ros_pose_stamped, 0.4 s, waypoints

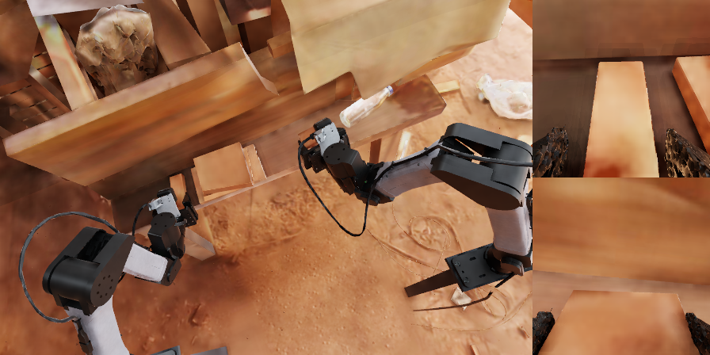R 427 -146 65, 94 15 -30, 18 -98 6, 82. L 420 279 -22, 92 -7 -39, -6 -100 4, 62. Camera -11 10 839, 43 0 -90, -28 -95 -13
right_pose: {position: {x: 0.4268, y: -0.1462, z: 0.0645}, orientation: {x: -0.802, y: -0.090, z: -0.589, w: 0.029}}
right_gripper: {position: 0.0824}
left_pose: {position: {x: 0.4203, y: 0.2789, z: -0.0225}, orientation: {x: 0.834, y: -0.012, z: 0.550, w: 0.034}}
left_gripper: {position: 0.0621}

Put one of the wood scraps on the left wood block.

right_pose: {position: {x: 0.4267, y: -0.1463, z: 0.0645}, orientation: {x: -0.802, y: -0.090, z: -0.589, w: 0.029}}
right_gripper: {position: 0.0419}
left_pose: {position: {x: 0.4239, y: 0.2763, z: -0.0244}, orientation: {x: 0.831, y: -0.011, z: 0.555, w: 0.038}}
left_gripper: {position: 0.0405}
